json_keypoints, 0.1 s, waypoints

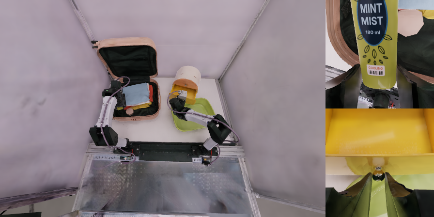R 374 -123 142, 90 -29 -32, -30 -95 2, 16. L 280 358 192, 34 26 -90, 27 -95 -17, 44. Camera -165 19 969, 49 1 -87, 2 -100 0
{"right": {"points": [265.7, -88.6, 180.4, 379.5, -106.2, 142.1, 368.9, -140.3, 142.9]}, "left": {"points": [239.1, 326.7, 300.2, 288.9, 327.5, 186.4, 271.8, 388.1, 197.3]}}

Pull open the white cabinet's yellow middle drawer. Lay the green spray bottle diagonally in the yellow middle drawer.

{"right": {"points": [256.3, -89.3, 186.3, 368.0, -112.1, 147.4, 362.4, -131.3, 147.7]}, "left": {"points": [244.2, 329.1, 306.9, 289.9, 355.6, 198.7, 284.2, 374.3, 202.7]}}
